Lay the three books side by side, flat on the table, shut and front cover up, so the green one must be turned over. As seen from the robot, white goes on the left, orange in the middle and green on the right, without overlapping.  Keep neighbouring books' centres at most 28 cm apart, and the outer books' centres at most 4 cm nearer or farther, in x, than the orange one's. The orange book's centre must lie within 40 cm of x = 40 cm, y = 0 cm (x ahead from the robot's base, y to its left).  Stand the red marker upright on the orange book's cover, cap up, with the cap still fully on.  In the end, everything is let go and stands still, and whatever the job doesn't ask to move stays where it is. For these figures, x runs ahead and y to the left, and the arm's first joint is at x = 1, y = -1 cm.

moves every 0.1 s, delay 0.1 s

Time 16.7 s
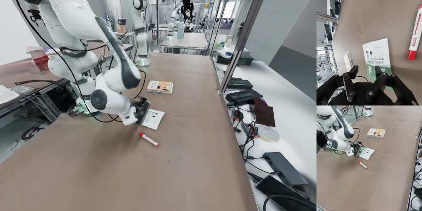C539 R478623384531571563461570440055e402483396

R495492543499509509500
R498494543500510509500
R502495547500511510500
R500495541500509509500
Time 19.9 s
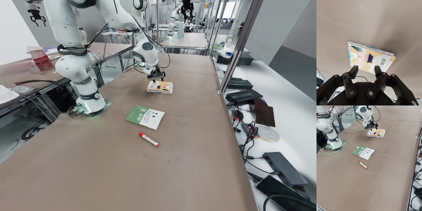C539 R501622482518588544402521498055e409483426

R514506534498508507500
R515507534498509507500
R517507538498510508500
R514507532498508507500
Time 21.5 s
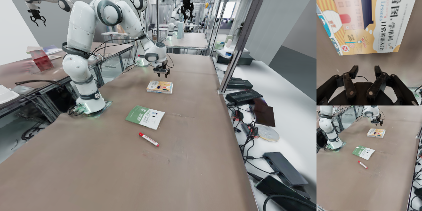C539 R512631523509590542403498523055e428500444

R503517487497499499500
R503514489497499499500
R502512490498498499500
R501511491
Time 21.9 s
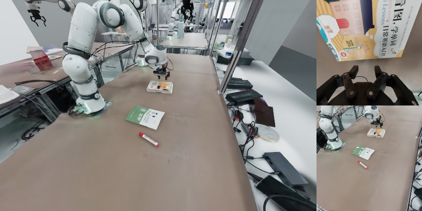C539 R512637521508591541403498524055e430502445

R501510491
R500510492
R500508494
R500505495
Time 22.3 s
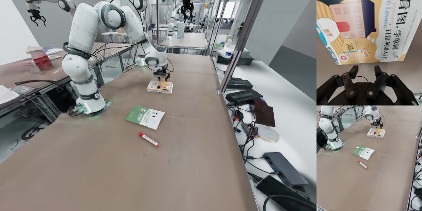C539 R513639519508591540403498524055e431503445

R499503496
R499501497
R499500497
R500500497
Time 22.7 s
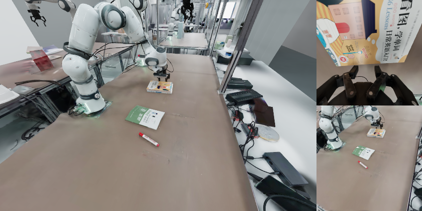C539 R513640519508591540403498524055e432504445

R500500497
R499500497
R499500498
R499500498
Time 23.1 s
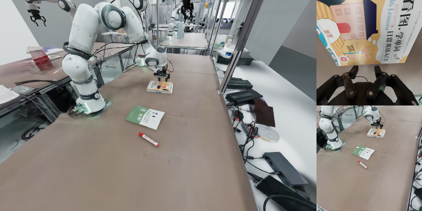C539 R513640519509591540403499523055e432504445

R499500498
R499500498
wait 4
R498498495
R496497490
R493495482
R491492476
R487492468
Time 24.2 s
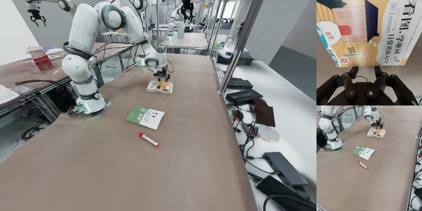C539 R513641517509591540403500522055e432504444

R485492463
R482494456
R480496452
R482497463
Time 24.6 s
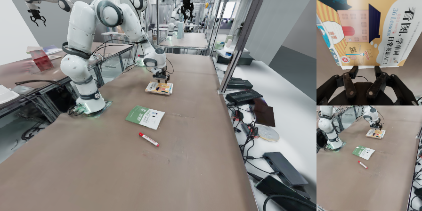C539 R511640507509591540403500522055e430500439

R482498462
R482498461
R484498468
R483499463
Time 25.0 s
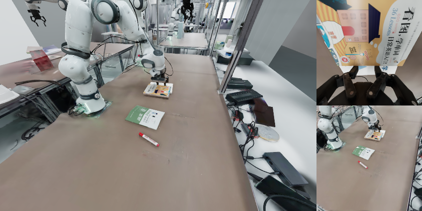C539 R508640496509591540403500522055e428496433

R482499459
R483499462
R482499458
R481498456
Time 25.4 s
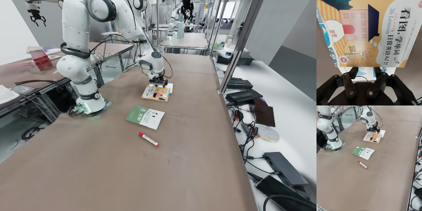C539 R504641485509591540402500522055e427494428

R483496460
R483494459
R482493458
R482493462
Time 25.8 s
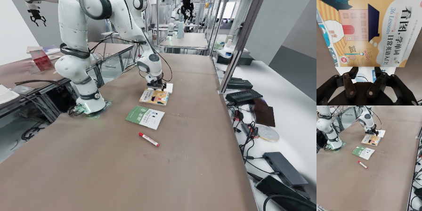C539 R501642471509592539403500522055e424492424

R482488462
R484483463
R486479465
R487477463499497499500
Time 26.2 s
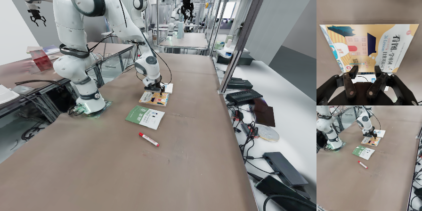C539 R497642458509592538403500522055e421489420

R487477460497494498500
R487478461495491498500
R487479459493488498500
R488479457491486498500
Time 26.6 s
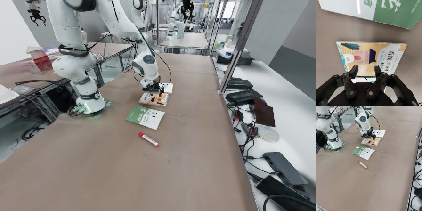C539 R495638446509593535402503517055e415485417

R489481460492486498500
R489481459491485497500
R490481457491485497500
R490482459491486497500
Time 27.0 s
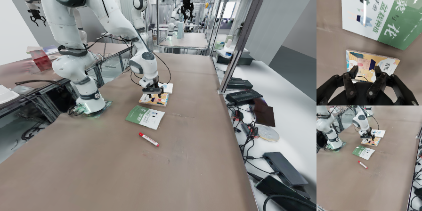C539 R493634433508596528400507503055e409483416

R490483457491485498500
R490483456490484497500
R490484459490485498500
R490485457490485497500
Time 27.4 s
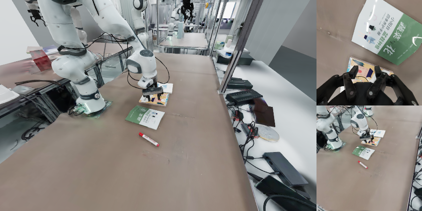C539 R492631420508598519401511487055e405481414

R490486455490485497500
R491487457491486497500
R491487455490486497500
R492488453489485496500
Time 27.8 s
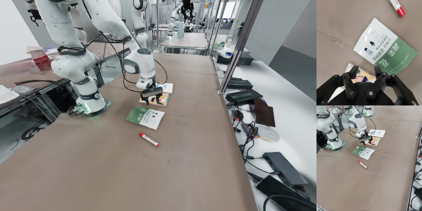C539 R490629407508599511405511471055e401480413

R493489456489486496500
R492490455489486496500
R492491454489485496500
R493491457490486496500
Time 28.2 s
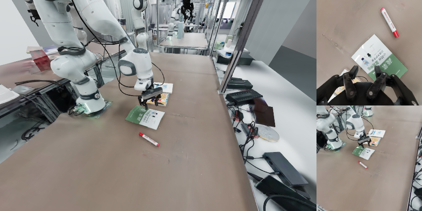C539 R488628394511599502411511457055e399479411

R492492455490486496500
R492492453489485496500
R493493456490486496500
R492494455489485496500
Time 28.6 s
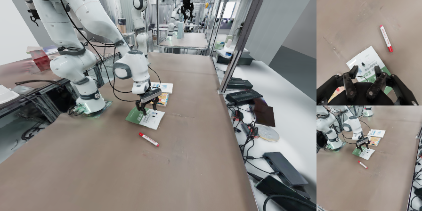C539 R486628380515599494419509443055e398479409

R493495454489485496500
R493496457490486496500
R493499455490486496500
R494502454489485496500
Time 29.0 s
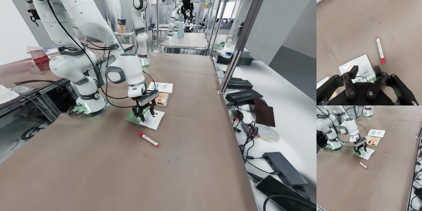C539 R484627367521597487428506431055e397479406

R495504456490486497500
R496514457493489498500
R497522458495492499500
R499527460496494500500
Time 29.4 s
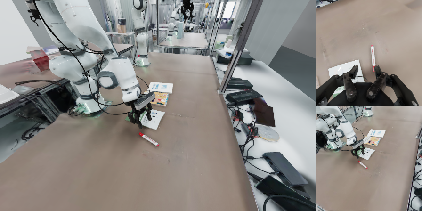C539 R482627355527594481438502422055e398480403

R502523470498497500500
R506525480
R508525488
R509525494
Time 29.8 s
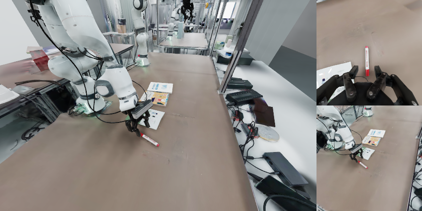C539 R479633348528594480440501420055e403483397

R508524495
R507521495
R508518494
R507515494
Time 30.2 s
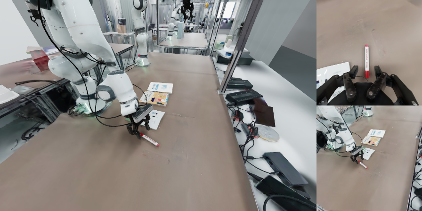C539 R480639348528594481441501419055e409486394

R507513494
R507513494
R507513494
R507511494
